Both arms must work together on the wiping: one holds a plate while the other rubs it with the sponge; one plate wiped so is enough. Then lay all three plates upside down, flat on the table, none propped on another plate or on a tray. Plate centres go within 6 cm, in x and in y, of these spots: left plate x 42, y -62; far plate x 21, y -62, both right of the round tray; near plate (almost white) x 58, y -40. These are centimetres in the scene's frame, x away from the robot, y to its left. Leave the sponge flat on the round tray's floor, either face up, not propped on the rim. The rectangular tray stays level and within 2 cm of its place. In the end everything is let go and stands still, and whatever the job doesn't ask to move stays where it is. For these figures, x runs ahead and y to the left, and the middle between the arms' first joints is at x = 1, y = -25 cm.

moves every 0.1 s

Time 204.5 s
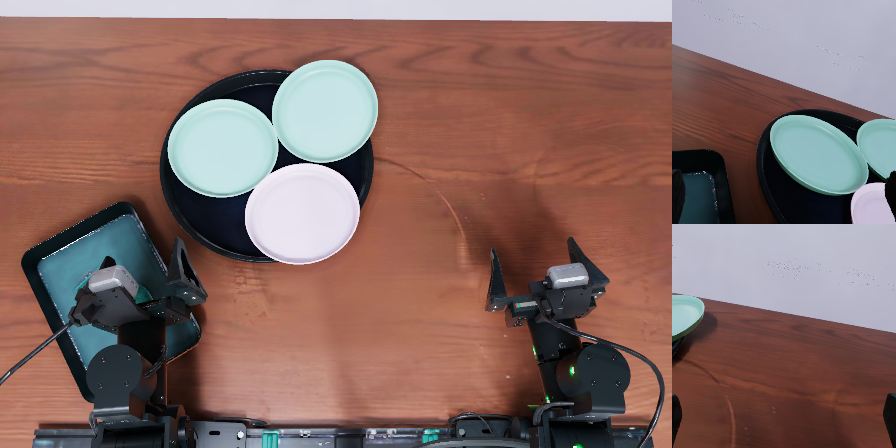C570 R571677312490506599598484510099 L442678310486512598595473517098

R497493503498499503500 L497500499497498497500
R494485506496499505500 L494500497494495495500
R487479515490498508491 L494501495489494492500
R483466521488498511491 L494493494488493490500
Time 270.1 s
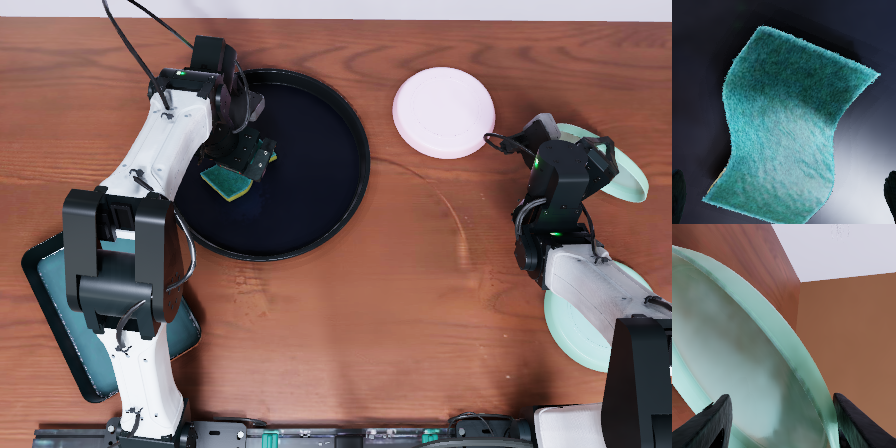C570 R601683350565532569534407512049 L465706357507599515593499462097

R468587447467492513500 L476425496510500500500
R471579448469494512500 L468428491509501500500
R477515474488497510500 L463428487510501500500
R480454503506500508500 L462427486511502500500
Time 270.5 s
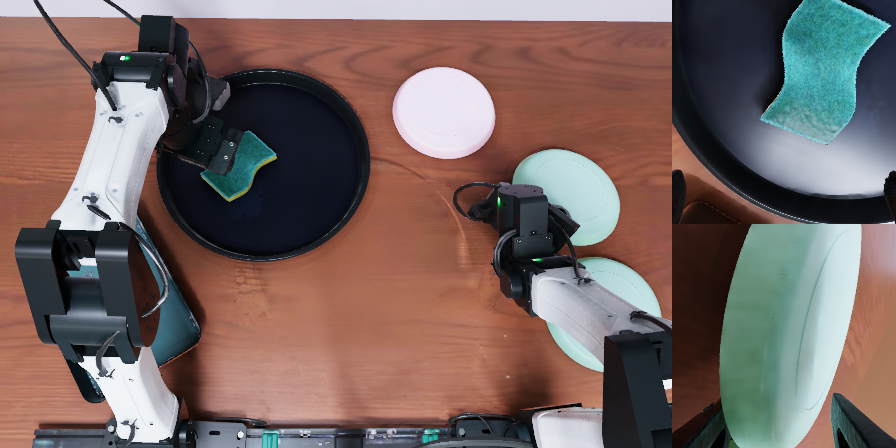C570 R593706331557562554540422548048 L453690351506599515593500464097

R484431506510500506515 L468436487511503500500
R486423506510501505515 L473445489511503500500
R489425497507501503527 L485469493508504500500
R490426494506502502521 L493487495506503499500
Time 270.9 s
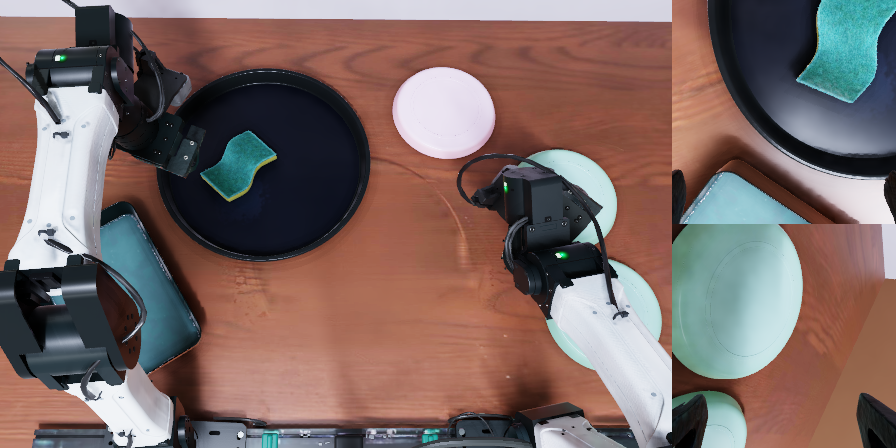C570 R588685329554563556542422547077 L444681347506598519593501464097

R492436495506502501522 L499501498502503499500
R494446496507502501514 L500510498498502499500
R498476496503502500508 L500504500
R501498495499502499500 L500503501
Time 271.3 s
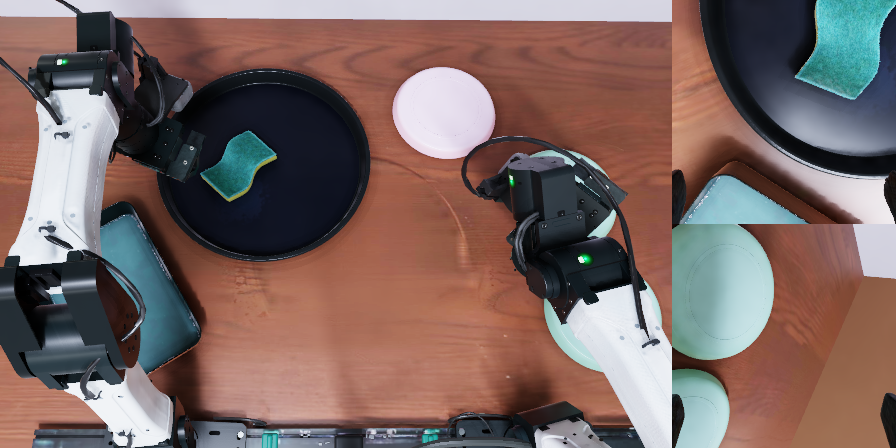C570 R586672326554561558543421543096 L444683347507598517593500462097

R501510501497502499500
R500516506496501498500
R500515506495501498500
R501514502495500498500
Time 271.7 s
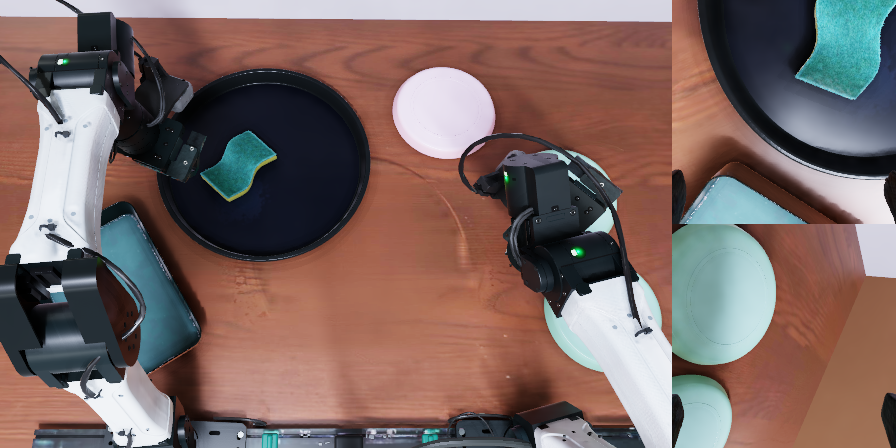C570 R586674328554561558544421543097 L444684347507598517593500462097

R501509500496500498500
R501507499497500498500
R501507499496500498500
R501507499496500498500
R502507499497500498500
R502507499497501498500
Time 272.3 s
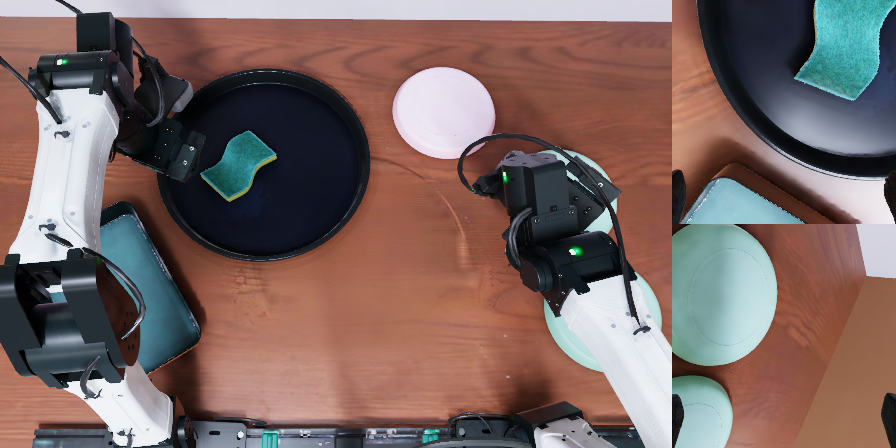C570 R586675328554561558544421543097 L444684347507598517592500462097

R502507499496500498500
R501506499496500498500
R501506499496500499500
R501506499496500499500
R501506499496500499500
R501506499496500499500
R501506499496500499500
R501505500
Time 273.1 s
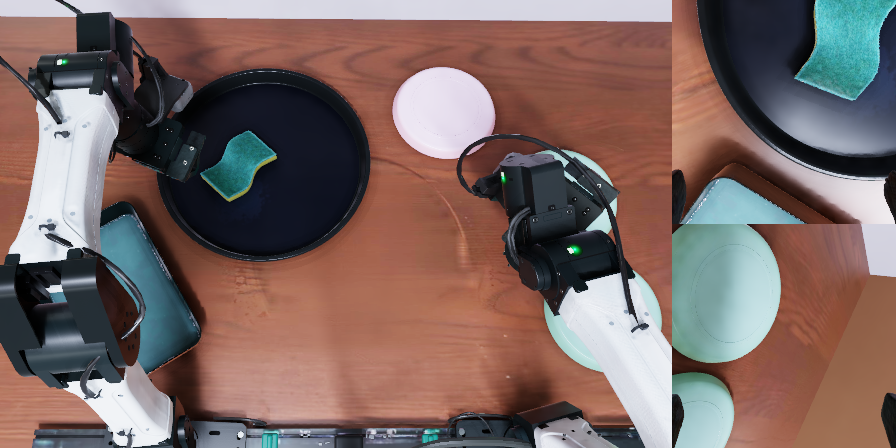C570 R586676328555562556543422545097 L444684347507598517592500462097

R501502501
hold
hold
hold
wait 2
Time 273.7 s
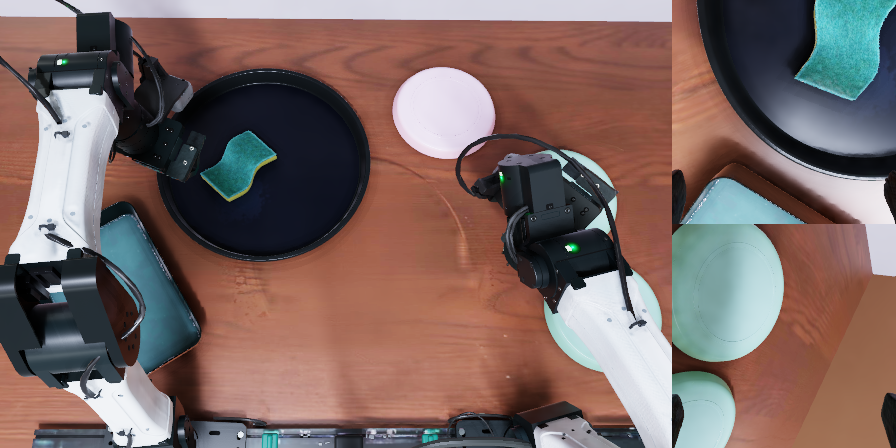C570 R586677328555563555543422546097 L444684347507598517592500462097

hold
hold
hold
hold
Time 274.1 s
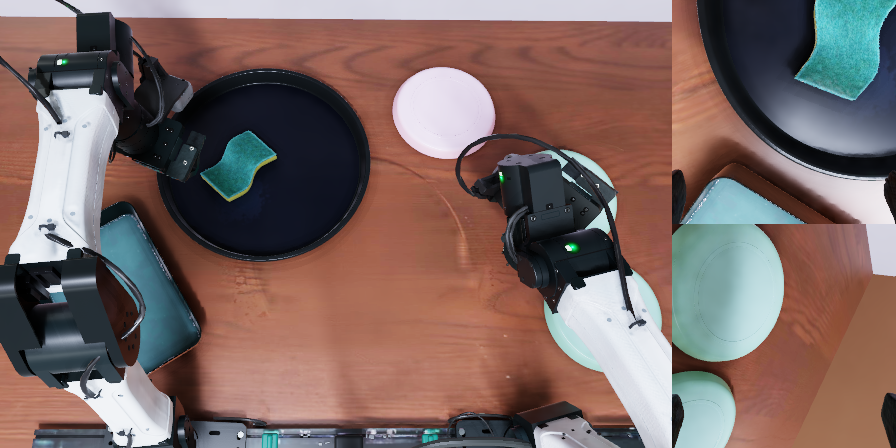C570 R586677328555563555543422546097 L444684347507598517592500462097

done
